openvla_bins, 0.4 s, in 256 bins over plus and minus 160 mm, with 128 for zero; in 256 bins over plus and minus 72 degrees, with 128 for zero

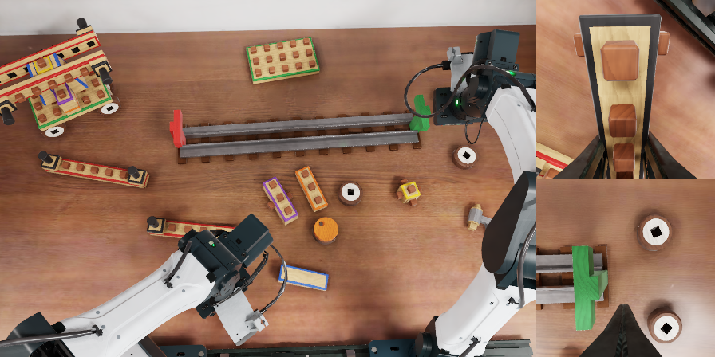R 357 -136 882, 4 -4 100, 100 -4 -5, 0. L -87 210 813, -4 40 91, -80 54 -27, 31. Camera 898, -1 -35 -94

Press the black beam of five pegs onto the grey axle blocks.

128 128 128 128 128 128 0 129 138 134 135 130 127 1
